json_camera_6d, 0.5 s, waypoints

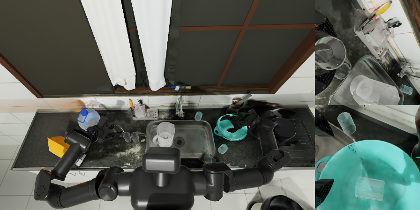R 511 150 1275, -30 25 92, 52 85 -6, 79. L -283 179 1210, 55 1 84, 67 60 -44, 56. Camera 1321, -2 -54 -84
{"right": {"position": [0.511, 0.150, 1.275], "rotation": [0.799, -0.464, 0.382, 0.523, 0.850, -0.061], "gripper": 0.079}, "left": {"position": [-0.283, 0.179, 1.210], "rotation": [0.503, -0.803, -0.319, 0.669, 0.596, -0.444], "gripper": 0.056}}

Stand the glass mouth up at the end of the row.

{"right": {"position": [0.552, 0.162, 1.301], "rotation": [0.849, -0.458, 0.264, 0.524, 0.799, -0.297], "gripper": 0.079}, "left": {"position": [-0.323, 0.203, 1.257], "rotation": [0.541, -0.810, -0.226, 0.709, 0.584, -0.395], "gripper": 0.015}}
